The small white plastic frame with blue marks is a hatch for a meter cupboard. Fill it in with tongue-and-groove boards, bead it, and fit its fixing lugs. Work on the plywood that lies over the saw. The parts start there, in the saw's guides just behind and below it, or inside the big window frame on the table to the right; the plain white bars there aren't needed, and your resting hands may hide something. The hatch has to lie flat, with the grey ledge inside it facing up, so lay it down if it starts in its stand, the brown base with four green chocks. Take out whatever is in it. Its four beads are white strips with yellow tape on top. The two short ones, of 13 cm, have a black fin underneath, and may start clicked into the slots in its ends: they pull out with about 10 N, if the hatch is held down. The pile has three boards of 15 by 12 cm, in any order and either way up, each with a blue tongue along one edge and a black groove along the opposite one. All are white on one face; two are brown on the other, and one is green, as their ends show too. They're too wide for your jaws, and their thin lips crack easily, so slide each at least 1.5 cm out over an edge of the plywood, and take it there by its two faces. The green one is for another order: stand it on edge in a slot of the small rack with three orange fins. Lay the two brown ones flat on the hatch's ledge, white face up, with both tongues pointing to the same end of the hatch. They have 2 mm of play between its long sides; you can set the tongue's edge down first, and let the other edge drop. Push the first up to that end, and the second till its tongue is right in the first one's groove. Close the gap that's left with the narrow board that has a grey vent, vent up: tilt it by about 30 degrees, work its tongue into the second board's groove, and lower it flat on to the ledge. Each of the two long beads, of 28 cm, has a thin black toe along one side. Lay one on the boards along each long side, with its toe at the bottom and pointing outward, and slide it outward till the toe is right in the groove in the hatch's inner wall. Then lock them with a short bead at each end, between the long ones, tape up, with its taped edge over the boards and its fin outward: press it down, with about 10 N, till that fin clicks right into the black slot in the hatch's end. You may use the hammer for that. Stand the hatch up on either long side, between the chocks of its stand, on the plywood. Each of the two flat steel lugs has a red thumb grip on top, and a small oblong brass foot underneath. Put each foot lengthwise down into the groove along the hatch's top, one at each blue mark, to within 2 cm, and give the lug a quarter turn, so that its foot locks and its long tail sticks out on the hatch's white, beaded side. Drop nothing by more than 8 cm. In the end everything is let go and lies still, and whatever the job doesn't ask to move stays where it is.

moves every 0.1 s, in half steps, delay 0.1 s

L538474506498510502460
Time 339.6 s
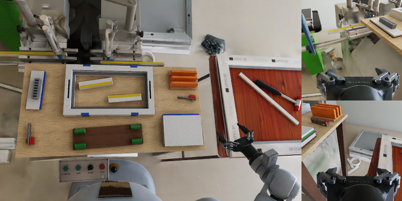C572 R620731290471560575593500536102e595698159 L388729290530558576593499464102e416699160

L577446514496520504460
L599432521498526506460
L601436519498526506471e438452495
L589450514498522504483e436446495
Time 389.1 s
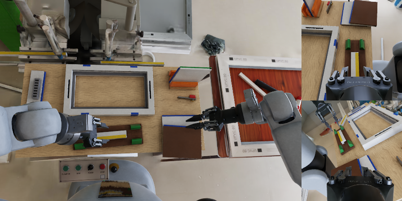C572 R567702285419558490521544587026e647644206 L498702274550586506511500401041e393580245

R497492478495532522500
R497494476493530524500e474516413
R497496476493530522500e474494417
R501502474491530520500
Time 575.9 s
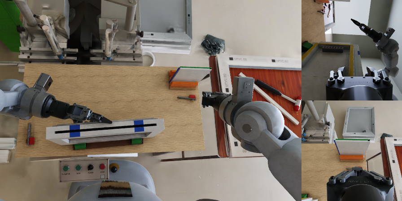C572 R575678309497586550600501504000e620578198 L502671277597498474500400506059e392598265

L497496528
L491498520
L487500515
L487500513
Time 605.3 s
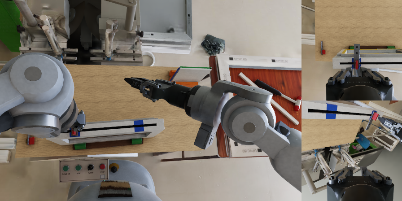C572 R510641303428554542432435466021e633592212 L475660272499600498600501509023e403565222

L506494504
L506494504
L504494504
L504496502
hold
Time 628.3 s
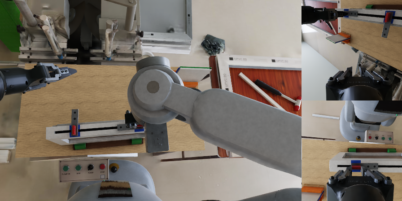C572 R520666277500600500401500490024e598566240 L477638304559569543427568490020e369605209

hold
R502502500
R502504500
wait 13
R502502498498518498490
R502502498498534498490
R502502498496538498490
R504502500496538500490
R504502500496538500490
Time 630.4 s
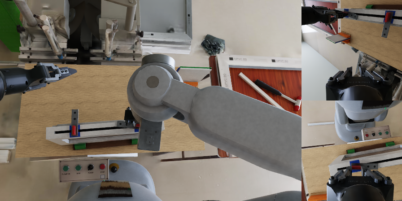C572 R520666277499600498401500513024e595564238 L477638304559569543427568490020e369605209

R504502498496538498490
R504502498496538498490
R504504498496538500490
R504504500496538500490
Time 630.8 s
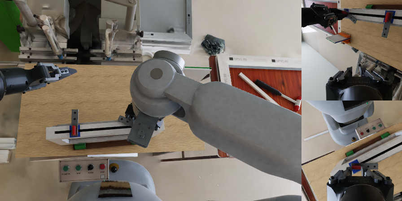C572 R520666277498600496409500540024e593562235 L477638304559569543427568490020e369605209

R504502498496538500490
R504504498496538500490
R504504498498538500490
R504504498498538500490
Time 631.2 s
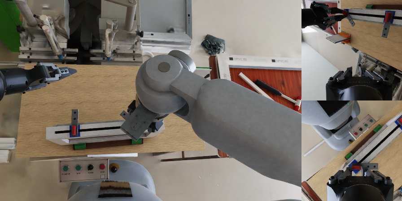C572 R520666277495600494421500562024e592561233 L477638304559569543427568490020e369605209

R504504496496536502490
R504504496496538502490
R504504496498538502490
R504504496498538502490
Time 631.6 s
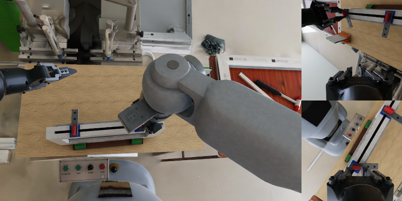C572 R520666277492600495442500581024e592560229 L477638304559569543427568490020e369605209

R504504496498538502490e507500486
R504504496498538502490e503498482
R504504496498538502490
R504504496498538502490
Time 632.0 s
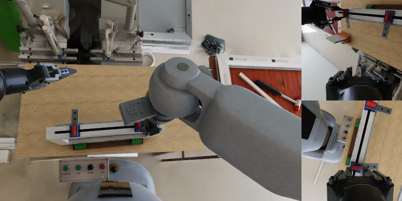C572 R520666277488599497471499596024e592559225 L477638304559569543427568490020e369605209

R504504496498536502490e472486457
R504504496498520502490e472486465
R504504498
R504504498
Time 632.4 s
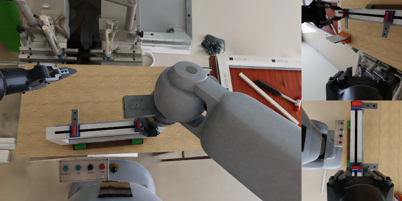C572 R520666277485599499490500599024e589558219 L477638304559569543427568490020e369605209

R504504498
R504504498
R504504498
R504504496
R504504496
R504504498
R504504498
R504504498
R504504498
R504504498
R504504498500500498519
R504504498500500498519
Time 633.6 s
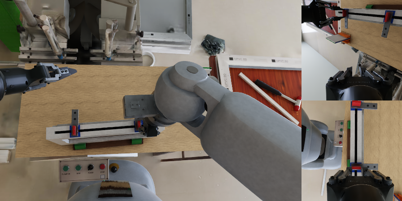C572 R520666277485599499490500599024e589558219 L477638304559569543427568490020e369605209

R504502496500500498517
R500500498500500500506
hold
hold
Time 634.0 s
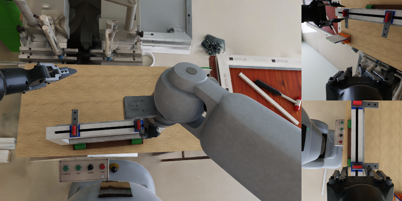C572 R520666276486599499490500599042e589557218 L477638304559569543427568490020e369605209

hold
hold
R501462514
R503422528
R497414568
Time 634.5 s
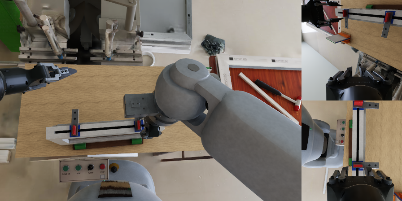C572 R521662277487599497489502599042e588557219 L477638304559569543427568490020e369605209

R492426590e457488528
R495460560e465490520
R499484526
hold
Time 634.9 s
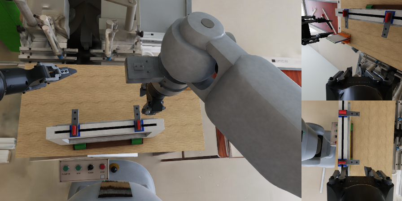C572 R520650289486599498490500599042e584556221 L477638304559569543427568490020e369605209

hold
hold
hold
hold
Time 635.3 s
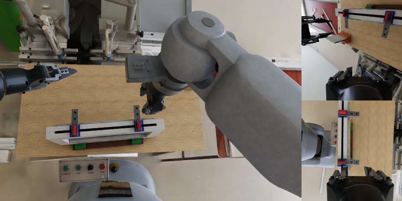C572 R520650289486599499490500599042e583556221 L477638304559569543427568490020e369605209

hold
hold
hold
hold
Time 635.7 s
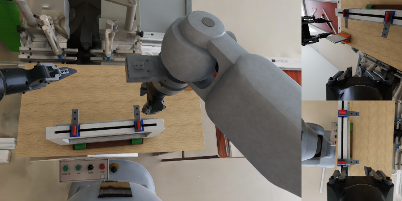C572 R520650289486599499490500599042e583556221 L477638304559569543427568490020e369605209

hold
hold
hold
hold
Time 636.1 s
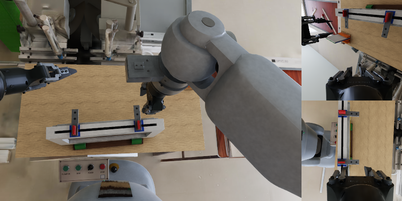C572 R520650289486599499490500599042e583556221 L477638304559569543427568490020e369605209

done
